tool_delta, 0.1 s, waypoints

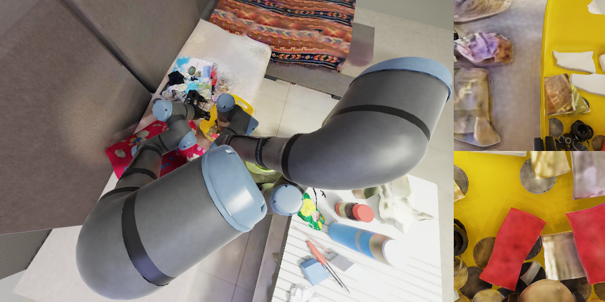R 7 780 343, 0 100 0, 72 0 -70, 40. L -89 684 422, 43 78 45, 81 -11 -58, 4. Camera 785, 3 96 28, 100 -3 0

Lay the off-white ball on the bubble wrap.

R501500471500500498460 L500500500500500501496
